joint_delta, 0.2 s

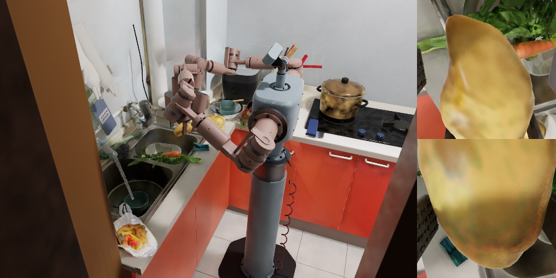R joints -8 89 33 -70 74 97 -15, 456 -19 366, 9 33 -94, 98 -21 2, 71. L joints -28 100 21 -59 -126 80 -133, 475 59 388, 5 -5 -100, 94 -33 6, 81. Camera -250 1457 1394, 31 -77 -56, -93 -37 0

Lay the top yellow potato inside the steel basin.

R500500500500500500500478 L512509506494507484492495
